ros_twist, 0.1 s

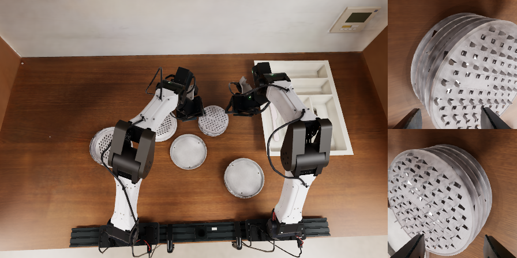R 424 -128 88, 1 52 -85, 2 -85 -52, 41. L 419 -6 72, 0 -51 -86, 3 -86 51, 41. Camera 35 45 931, 36 -3 -93, -3 -100 2

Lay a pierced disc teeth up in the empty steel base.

right_twist: {linear: {x: 0.003, y: 0.007, z: -0.023}, angular: {x: 0.00, y: 0.00, z: 0.00}}
right_gripper: {position: 0.041}
left_twist: {linear: {x: 0.001, y: -0.007, z: -0.027}, angular: {x: 0.00, y: 0.00, z: 0.00}}
left_gripper: {position: 0.041}
